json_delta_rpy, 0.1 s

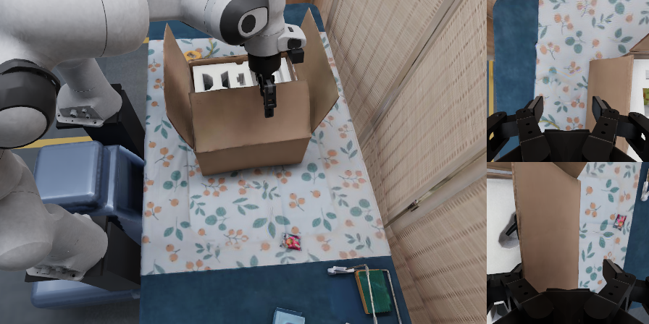R 539 7 282, 5 -28 -96, 6 -96 28, 85. L 567 385 301, 13 14 -98, 7 -99 -14, 59. Camera 440 -503 971, 4 45 -89, 100 -8 0

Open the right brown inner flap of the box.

{"right": {"position": {"x": 0.7, "y": -13.5, "z": 6.1}}, "left": {"position": {"x": -0.8, "y": -8.1, "z": -0.8}, "rotation": {"roll": -0.2, "pitch": -0.3, "yaw": 0.0}, "grip": 0.56}}
